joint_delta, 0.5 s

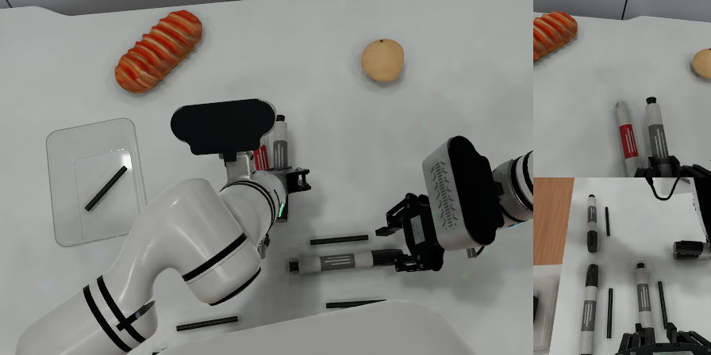R joints 29 74 44 88 -87 51 -65, 270 -147 68, 1 50 -87, 100 -1 0, 32. L joints -37 -129 126 82 -4 -67 -61, 379 -27 60, 48 -23 -84, -11 -97 21, 18. Camera 97 22 774, 36 -4 -93, -11 -99 0

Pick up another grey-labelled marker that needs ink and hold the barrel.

R500500500500500500500501 L274497625261428587191482
